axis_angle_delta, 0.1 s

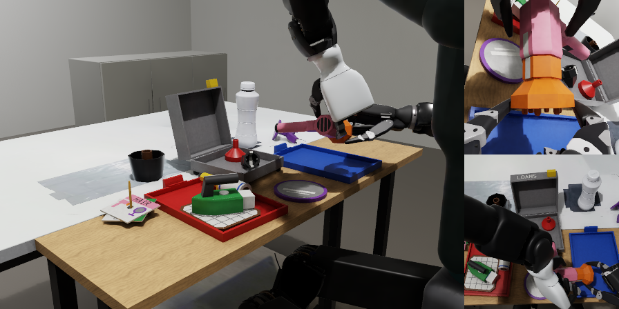R 337 -113 106, 39 81 -44, 82 -9 57, 54, tips 21 57 204, 18 131 202, 3 69 135, -20 76 137, -43 84 138. L 323 -42 138, 49 -42 -76, -81 10 -58, 57, tips 5 76 186, 9 153 181, 20 97 133, 42 104 129, 65 111 125. Camera -164 746 349, 67 -68 -29, -72 -70 0

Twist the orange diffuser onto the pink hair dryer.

right position: 0.2 -2.8 -0.6; rotation: -0.96 -0.26 0.01 3.8; gripper: 0.8; thumb: 0.0 0.0 0.0; index: 0.0 0.0 0.0; little: 0.0 0.0 0.0
left position: -1.9 1.7 1.8; rotation: -0.69 0.71 -0.13 4.3; gripper: 6.2; thumb: 0.0 0.0 0.0; index: 0.0 0.0 0.0; little: 0.0 0.0 0.0
